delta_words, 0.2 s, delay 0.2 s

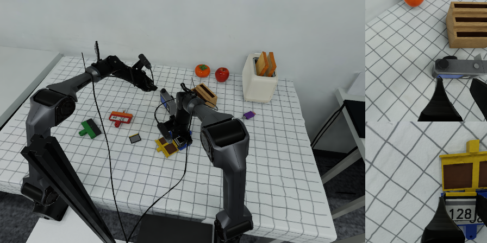R -15 713 466, -13 99 -9, -51 1 86, 45. L -133 628 709, 60 73 32, 49 -2 -87, 40. Camera 766, 0 78 62, 100 -1 0

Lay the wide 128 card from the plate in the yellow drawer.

R left 13 down 4 near 3 ccw 5 close 45 L left 1 down 1 away 1 tipaway 0 close 1
